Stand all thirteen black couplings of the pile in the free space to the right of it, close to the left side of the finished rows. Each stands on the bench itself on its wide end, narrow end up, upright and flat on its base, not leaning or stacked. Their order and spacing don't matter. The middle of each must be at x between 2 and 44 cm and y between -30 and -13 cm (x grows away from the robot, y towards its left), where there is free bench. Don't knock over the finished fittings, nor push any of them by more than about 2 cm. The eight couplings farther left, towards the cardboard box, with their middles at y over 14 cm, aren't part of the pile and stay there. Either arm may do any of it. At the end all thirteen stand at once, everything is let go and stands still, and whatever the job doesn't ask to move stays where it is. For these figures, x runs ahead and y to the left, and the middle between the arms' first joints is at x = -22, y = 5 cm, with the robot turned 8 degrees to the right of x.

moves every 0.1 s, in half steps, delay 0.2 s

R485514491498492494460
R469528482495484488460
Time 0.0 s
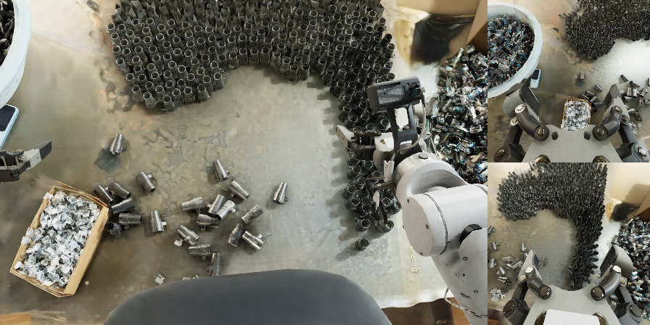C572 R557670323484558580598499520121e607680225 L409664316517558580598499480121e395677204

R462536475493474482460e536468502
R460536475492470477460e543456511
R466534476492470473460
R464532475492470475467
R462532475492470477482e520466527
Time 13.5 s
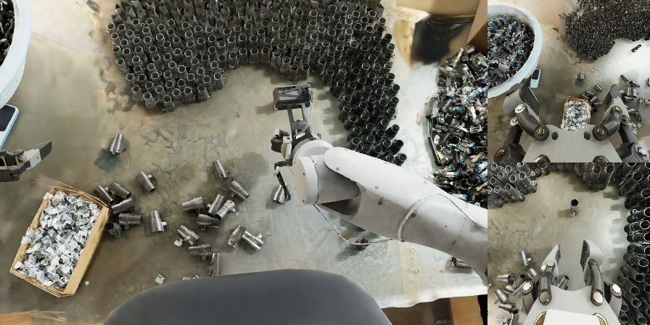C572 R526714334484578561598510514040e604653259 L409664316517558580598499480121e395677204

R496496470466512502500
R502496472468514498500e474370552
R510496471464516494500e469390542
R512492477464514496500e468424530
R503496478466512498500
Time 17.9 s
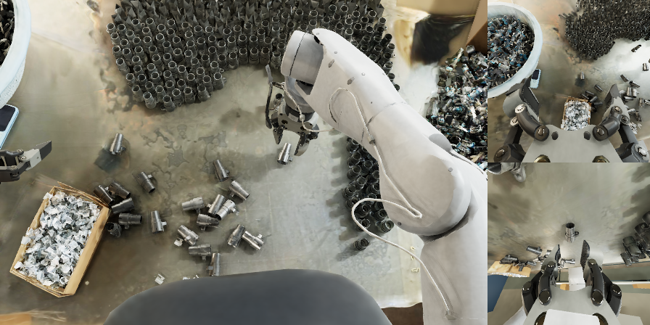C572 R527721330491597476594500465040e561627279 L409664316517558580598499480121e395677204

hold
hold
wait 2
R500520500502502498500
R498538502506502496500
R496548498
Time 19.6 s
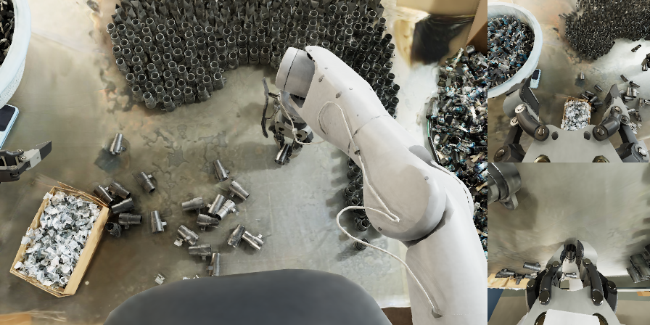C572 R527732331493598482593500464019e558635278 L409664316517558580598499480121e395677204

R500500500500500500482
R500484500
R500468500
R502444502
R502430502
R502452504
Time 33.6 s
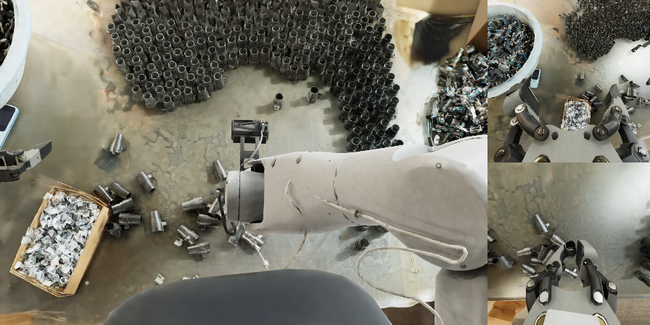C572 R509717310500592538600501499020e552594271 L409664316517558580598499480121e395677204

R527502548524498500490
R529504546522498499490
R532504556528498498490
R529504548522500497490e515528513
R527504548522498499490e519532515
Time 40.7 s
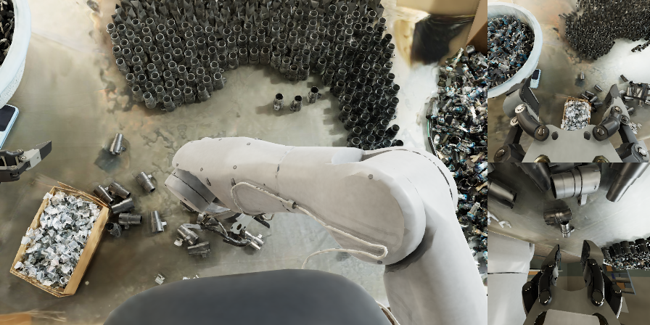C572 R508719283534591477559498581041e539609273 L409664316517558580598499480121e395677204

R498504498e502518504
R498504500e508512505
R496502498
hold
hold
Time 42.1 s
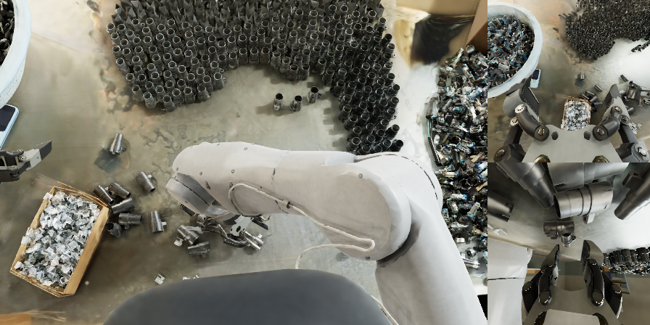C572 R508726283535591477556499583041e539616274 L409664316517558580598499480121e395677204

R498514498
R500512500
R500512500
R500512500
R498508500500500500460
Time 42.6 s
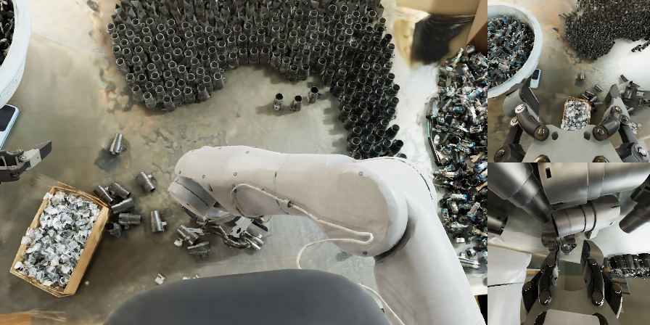C572 R508730282535591477557500582041e540621275 L409664316517558580598499480121e395677204

R498502500500500500460e506510502
R498500500500500500473e508508503
R498500498498500502478
R500500498500500500478
R500500500500500500478
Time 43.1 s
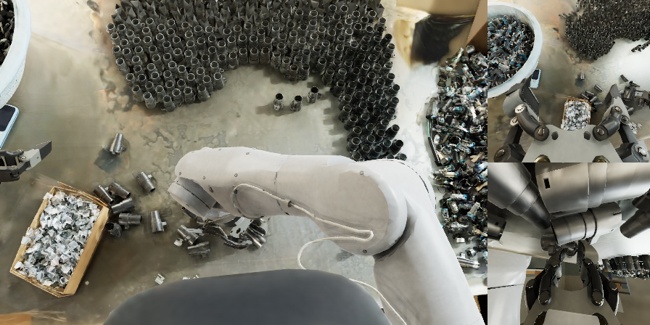C572 R508732282535591477557499582023e540622276 L409664316517558580598499480121e395677204

R500494500
R500486500
R500472500
R500464500
R500452502
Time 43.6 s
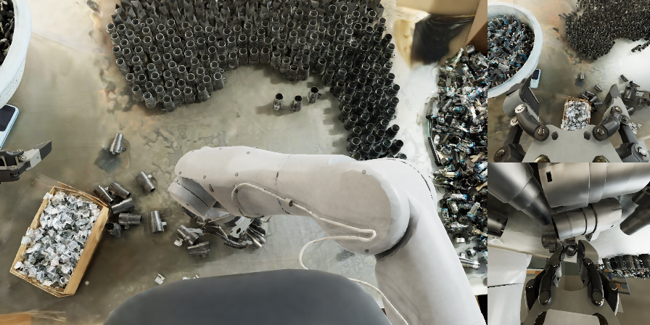C572 R508730282535591476557500582023e541621276 L409664316517558580598499480121e395677204

R500446502
R500464504
R500486502
hold
hold
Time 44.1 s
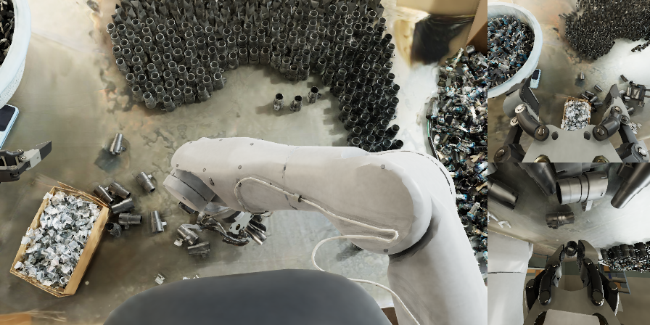C572 R508721282534591477557500582023e543614275 L409664316517558580598499480121e395677204

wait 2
R501496508507502509490
R503492516515502515490
R510488533523504520490
R513488545528504524490
R518488555528506526490
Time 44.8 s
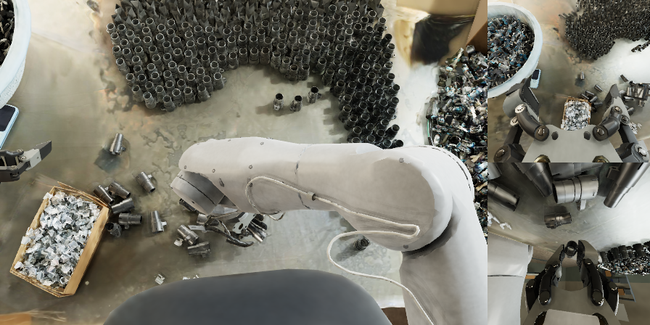C572 R508720285527595483558498581023e548611276 L409664316517558580598499480121e395677204

R520488557528506526490
R520490559528506526490
R520492557528506526490e584502498
R522494560528506526490e584512496
R518498555526506528490
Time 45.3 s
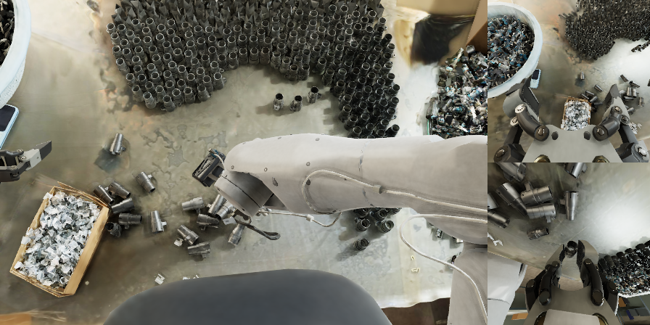C572 R511718299504599509563490577023e565605276 L409664316517558580598499480121e395677204

R520502553526508526490
R522504554526508526490
R520504553526506526490
R522504554526506526490
R522506554526506524490e563548486
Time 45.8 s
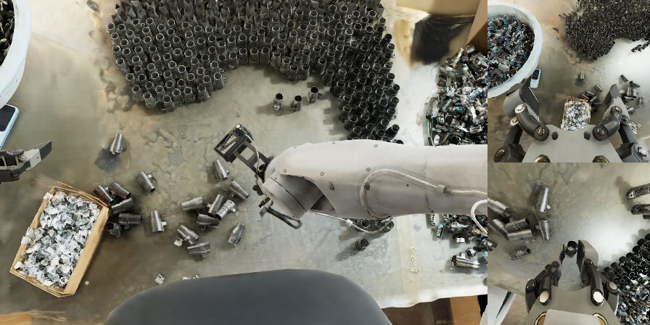C572 R515716315481592535569486571023e583608274 L409664316517558580598499480121e395677204

R524508554524508524490e559554484
R520508553524508528490
R522506558526508528490
R524506556526506526490
R522506556526506524490
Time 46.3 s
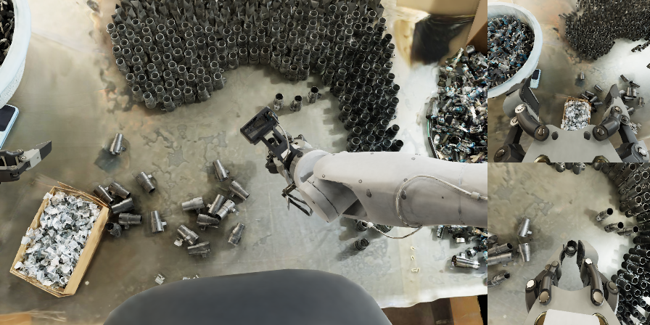C572 R519716330464573558576486564023e596619270 L409664316517558580598499480121e395677204

R522520558526508526490
R522534558526506526490
R523546544521506519490
R518548533517506515490e493576491
R505538518509502509490e490556495
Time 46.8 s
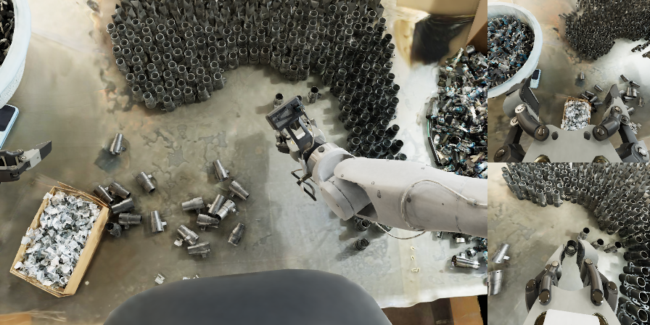C572 R523718345453546576581489557023e600633268 L409664316517558580598499480121e395677204

R503534510
R498518506
R496512500
R496508498498498500514
R496506498498498500511
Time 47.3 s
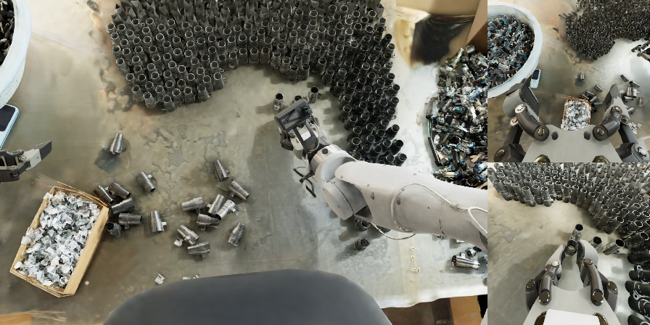C572 R525725350453539579583490555023e599643267 L409664316517558580598499480121e395677204

R500488494500500500509
R505472488
R511446481
R515428479
R509448489
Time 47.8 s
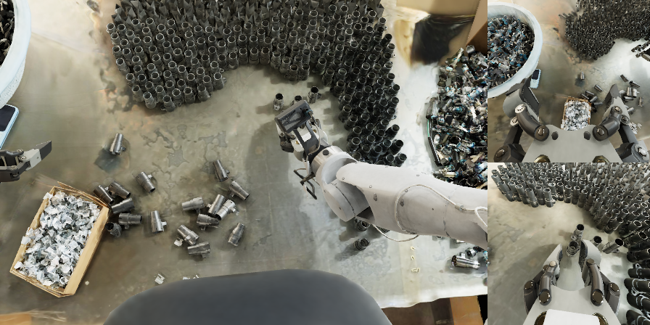C572 R526722347452539579583490555032e600641267 L409664316517558580598499480121e395677204

R504478498e517496489
Re507508492
hold
R500504498
hold
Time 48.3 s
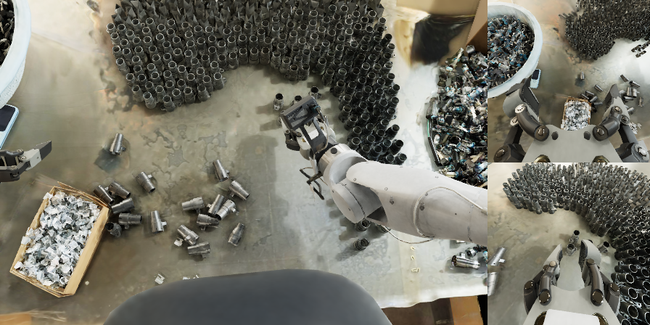C572 R527714346452539579583490555032e606636264 L409664316517558580598499480121e395677204

hold
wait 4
R491498479490504499508
R483498461482510501508
R473490450474512502506
R473492448468516502500
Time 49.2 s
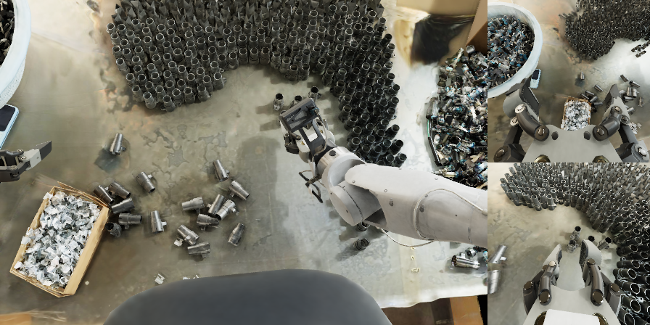C572 R527715343455543578584492553037e606636264 L409664316517558580598499480121e395677204

R473488452468516502500
R469490450468516502500
R469490450468516502500
R465490448468514502500
R467492450468514502500
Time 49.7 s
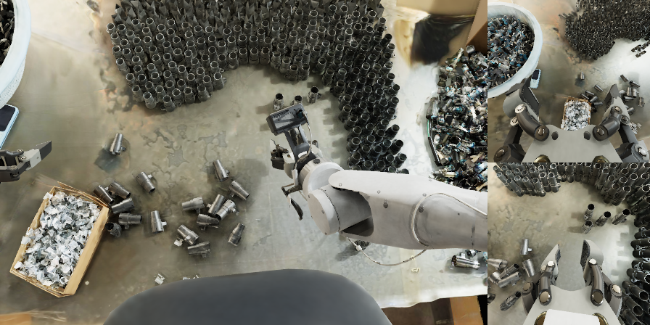C572 R522715330467565568592506539040e606633264 L409664316517558580598499480121e395677204

R467492450468516502500
R469494450468516500500
R467496448466514502500
R467498448466516502500
R471500452468516500500
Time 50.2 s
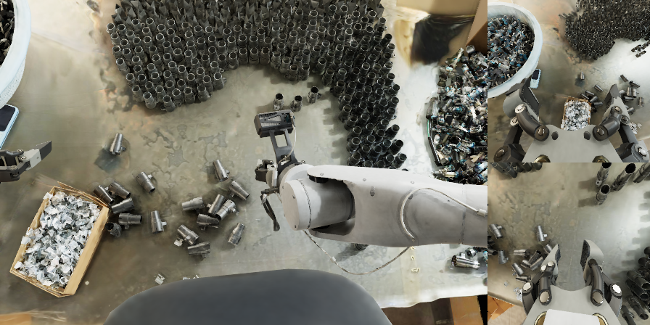C572 R516714317476583550597515520040e601632268 L409664316517558580598499480121e395677204

R469500452468516500500
R473498456470516500500
R475498458472516500500
R477502456470516498500e457464517
R477504456468516498500e455468517
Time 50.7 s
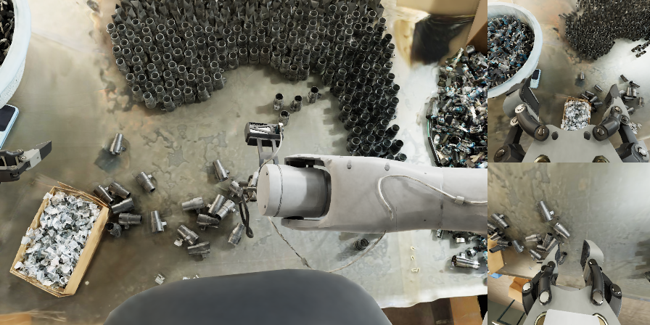C572 R509715303481595525598520498040e592627273 L409664316517558580598499480121e395677204

R477506460470516498500
R485504479484508499500
R487506483482510501500
R486508473472516500500e469480508
R491506483480510499500e468468506
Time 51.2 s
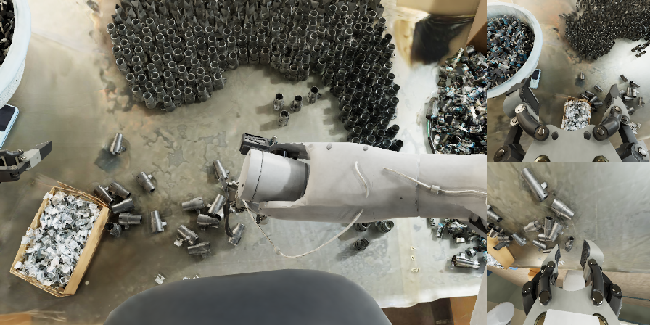C572 R504716293484599503597516481040e584623276 L409664316517558580598499480121e395677204

R494504494484508499500
R493506487478512499500
R495508490480510499500e474486504
R493508489480510501500e470480504
R498506496482510499500
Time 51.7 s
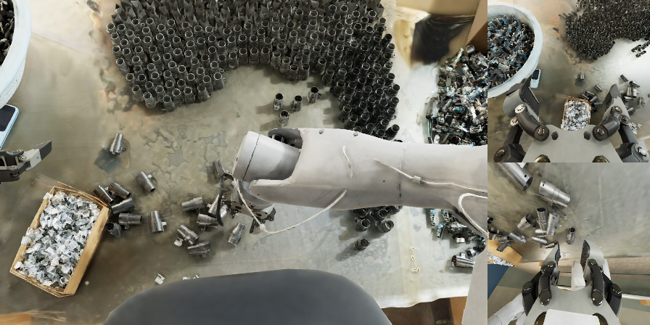C572 R502718288483597483594511468040e579620277 L409664316517558580598499480121e395677204

R496506496482512499500
R496504494488508499500
R496508494484508499500e468482502
R497508490478510501500e460484503
R502506504488506497500
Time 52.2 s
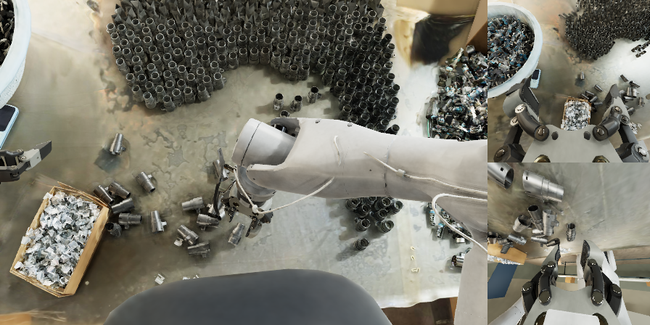C572 R500719285481593469591505459040e574620278 L409664316517558580598499480121e395677204

R500504504494504498500
R498504500494504500500
R500502498494504500500e478484499
Re480480499
R502500504
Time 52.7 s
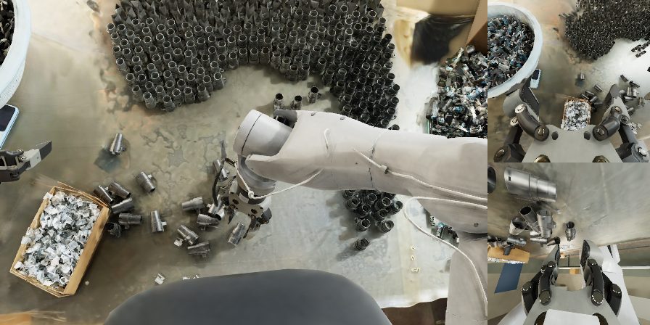C572 R500720284479590461589500453040e569618278 L409664316517558580598499480121e395677204

hold
hold
hold
hold
hold
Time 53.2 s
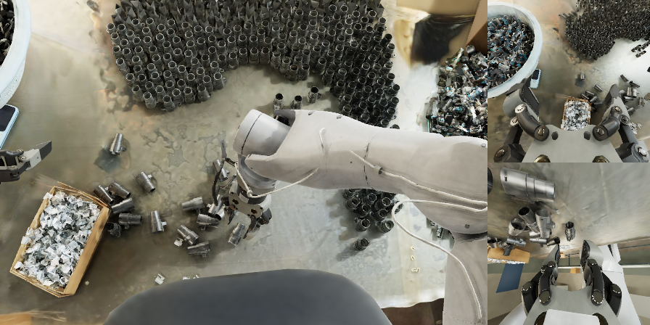C572 R500721285480590461588499453040e566616278 L409664316517558580598499480121e395677204

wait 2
R498516498502494500500
R496534496502488502500
R499544492500492500500
R500546494e462512501
R500536498e460500499
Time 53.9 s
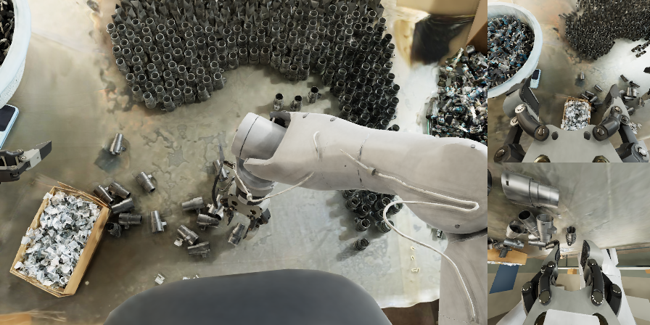C572 R500724285481590461590501457040e564618279 L409664316517558580598499480121e395677204

R506528500
R502516502
R502510498
R500504496498500500460e482492499
R500504498498500500460e484490499
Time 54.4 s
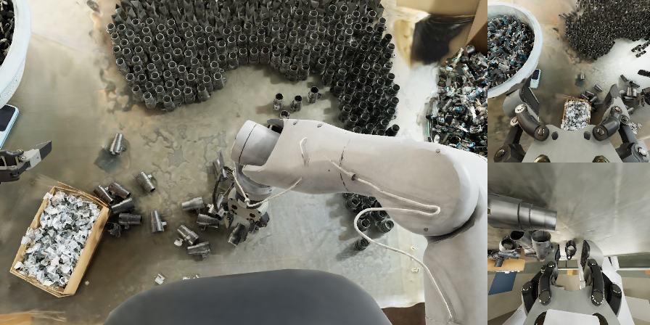C572 R500731285481590461590500457040e559620279 L409664316517558580598499480121e395677204

R504502502502498498473
R502502502502500500481
R502500498500500500481
R502500498498500500481
R502486498
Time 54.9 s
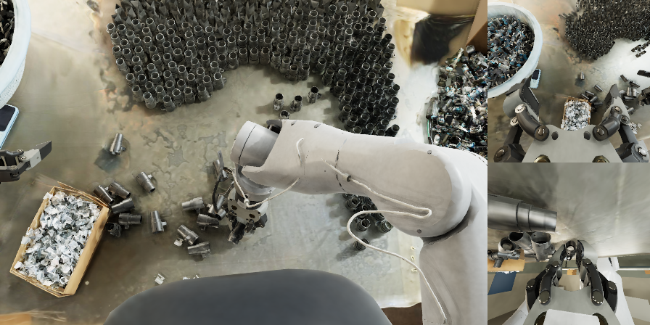C572 R500731284481590461591500458020e557619279 L409664316517558580598499480121e395677204

R500470500
R498446500
R498430502e499436488
R498452504e495452490
R502484504
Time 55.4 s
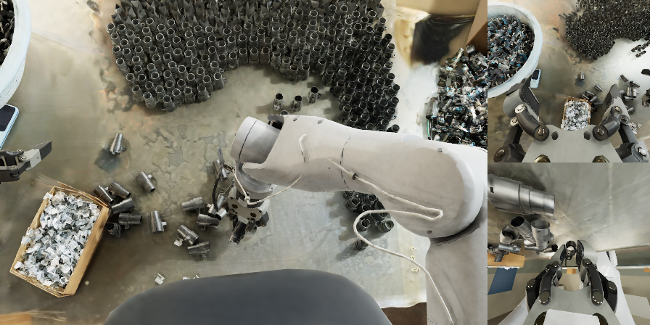C572 R500725284481590460590500457020e558615278 L409664316517558580598499480121e395677204

hold
R498498496
hold
hold
hold
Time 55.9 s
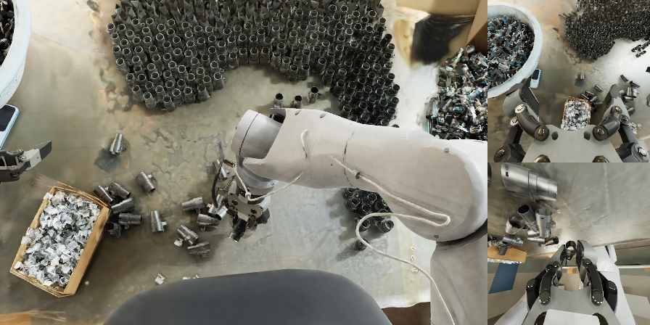C572 R500721284481590460591500458020e557609277 L409664316517558580598499480121e395677204

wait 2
R505496508510498497490
R511492519523498492490
R522488536531498488490
R531488548535496486490e479446479
R540488559535496484490e477450478
R546490563535496482490
R529494542523498490490
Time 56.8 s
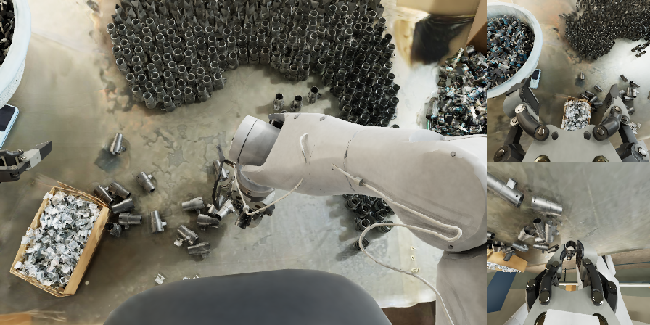C572 R505719292490598482591502459020e556601274 L409664316517558580598499480121e395677204

R527494540523498490490
R537496553531496488490
R527496540523496492490
R529498540521498489490
R536498555531498486490
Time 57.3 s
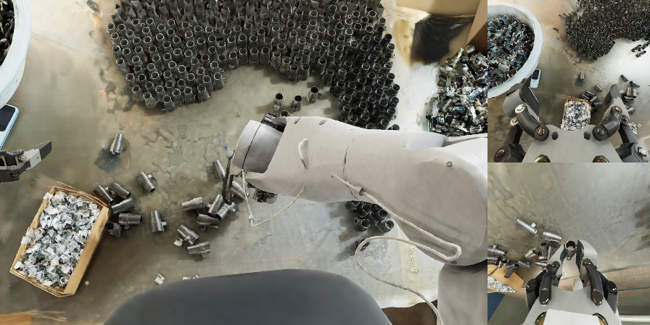C572 R513718305501600507592502462020e553595271 L409664316517558580598499480121e395677204

R529498540523498490490
R530498536521498491490
R536498557531496488490
R529500540523498490490
R528502536521498489490e503514508
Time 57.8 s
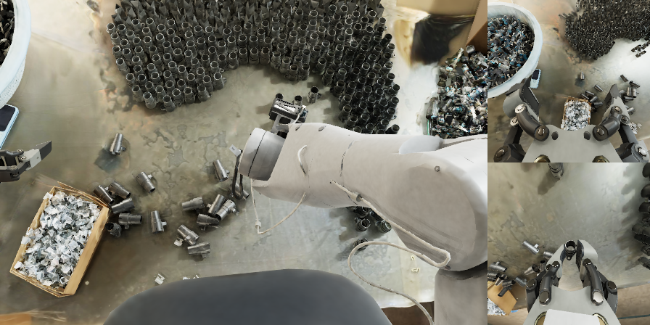C572 R521717317509595530593502464020e552594270 L409664316517558580598499480121e395677204

R535502550529498488490e505520510
R528506536521498491490
R530506536519498489490
R535502550529496488490
R527502540523498492490
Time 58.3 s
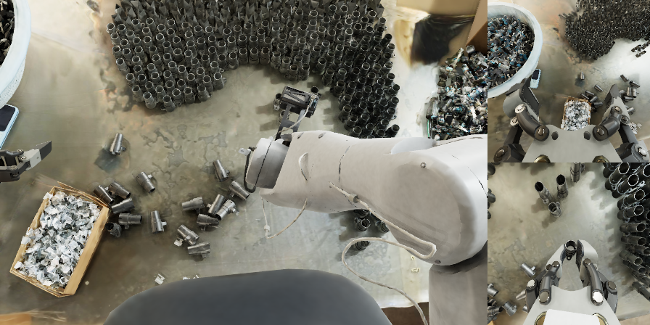C572 R529717329517585550594501466020e551597272 L409664316517558580598499480121e395677204

R530506536521498489490e507530515
R534502554529498488490e509542517
R530508536519500491490
R530518536521500491490
R535522550529498488490
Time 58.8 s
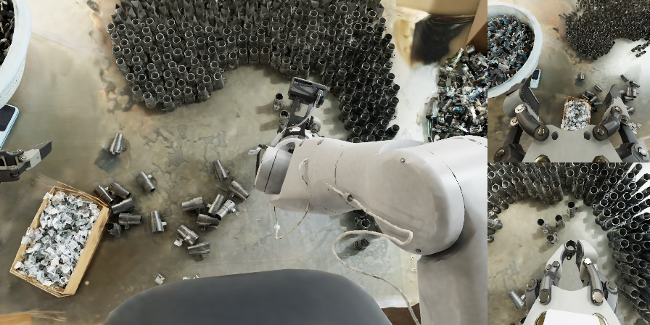C572 R536716341523569568595499468020e550604274 L409664316517558580598499480121e395677204

R530526536521498489490
R524532530517498491490e509562513
R524532538521498491490e511572513
R526538524510500495490
R517532513
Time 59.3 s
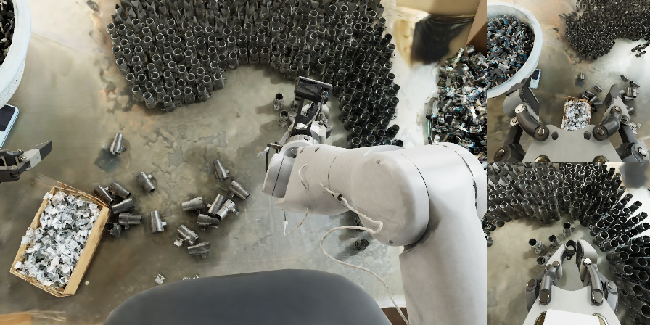C572 R543720352527551582595498470020e549615277 L409664316517558580598499480121e395677204

R508518507
R504512502
R502508500500502500514
R502504502502502500513
R500488494500500500511
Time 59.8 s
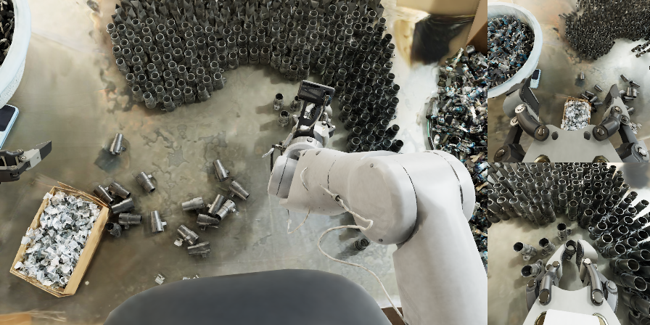C572 R545726354528549583595497470020e550622278 L409664316517558580598499480121e395677204

R497474486
R493444482e522448499
R493426478e528434496
R497448488
R500480498
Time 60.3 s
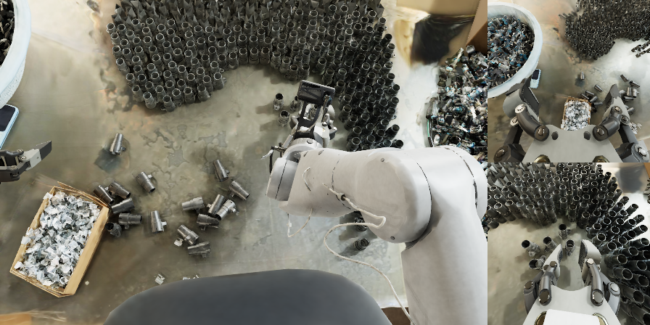C572 R544719351528549583595497470032e552618278 L409664316517558580598499480121e395677204

hold
hold
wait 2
R508472497500498500500 L516510499498506506460
R515442493500494500500 L530518496495512512460
R514436499 L532516496495512512460e467470486
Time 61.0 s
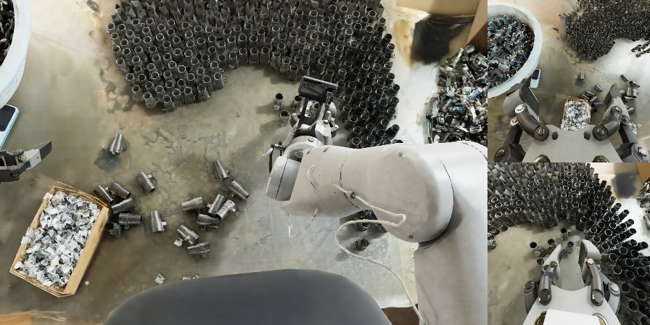C572 R544714349527549583595497470032e554611277 L409665316517558580598500479115e395676203

R526440496502490500500 L536520494495514514460e457460485
R535442488500484500500e553438480 L545530491493520520463
R543444485500486500500e558440476 L549530491493520518477
R549448483500484502500 L546524495495518516492
R555454480500480502500 L546524495495518518500e469462510
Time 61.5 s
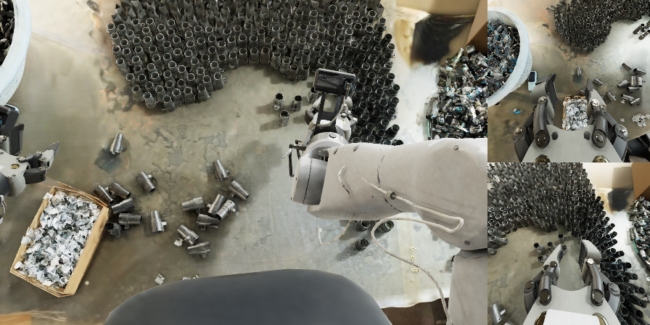C572 R549700347519549585598497480032e562597273 L419670315520564575594510467045e389670202

R566454476500480500500 L548524495495518518500e465456514
R543470485500488500500 L530516494495512512500
R545470485500488500500 L532516496495512512500
R550468479500478502500e553464459 L540522495495516516500
R568462477500478500500e561462452 L551524493495520518500e486474531
